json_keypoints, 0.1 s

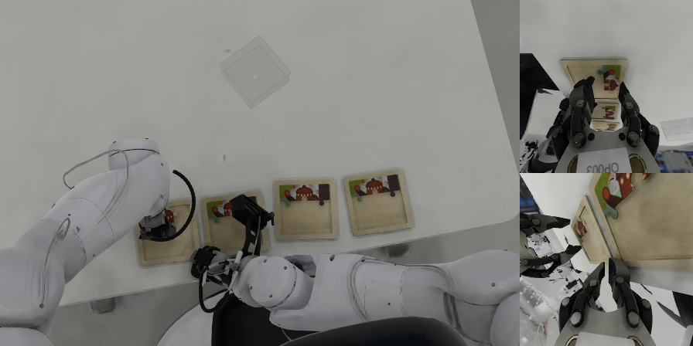R 339 135 15, 43 57 -71, -42 -56 -71, 6. L 419 188 28, -6 0 -100, 100 -5 -6, 40. Camera 131 59 1392, 24 -4 -97, -18 -98 0
{"right": {"points": [288.2, 67.2, 100.1, 344.9, 142.4, 24.6, 334.0, 127.9, 6.3]}, "left": {"points": [426.5, 187.9, 147.4, 449.4, 187.1, 25.8, 389.4, 189.8, 29.4]}}

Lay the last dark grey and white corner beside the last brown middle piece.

{"right": {"points": [288.2, 67.3, 100.1, 345.2, 142.8, 25.1, 333.7, 127.5, 5.8]}, "left": {"points": [429.4, 201.5, 157.2, 452.7, 199.0, 35.6, 392.0, 206.1, 39.3]}}
